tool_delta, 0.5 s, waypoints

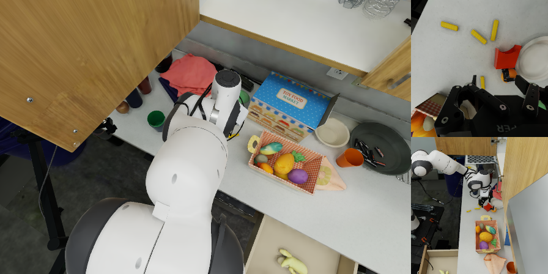R 65 761 383, -1 100 7, -19 -7 98, 84. Camera 1053, 0 92 40, 100 0 0

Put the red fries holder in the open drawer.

R527540519496501502499
